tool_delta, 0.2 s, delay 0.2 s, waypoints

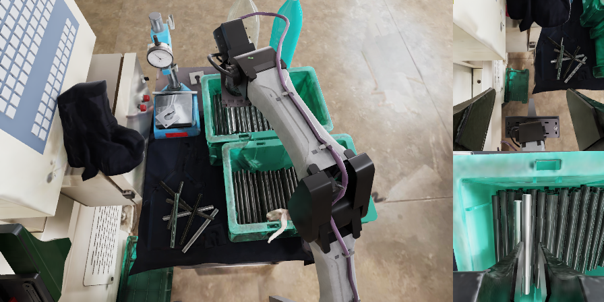R 17 566 415, -10 84 53, 99 6 9, 18. L -246 337 35, -4 59 81, 100 0 4, 87. Camera 706, 0 90 44, 100 0 0

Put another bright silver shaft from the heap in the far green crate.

R473463424501508503499 L501500500501500500500
